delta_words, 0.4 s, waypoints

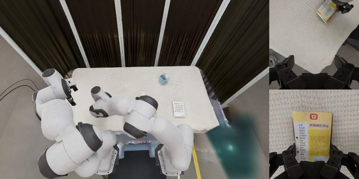R -271 1160 498, 1 100 0, -8 0 -100, 65. L -464 922 463, 0 100 0, 60 0 -80, 85. Camera 1206, 0 86 51, 100 0 0

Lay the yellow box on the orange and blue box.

R left 2 down 3 tipleft 1 open 20 L right 0 tipaway 0 open 1
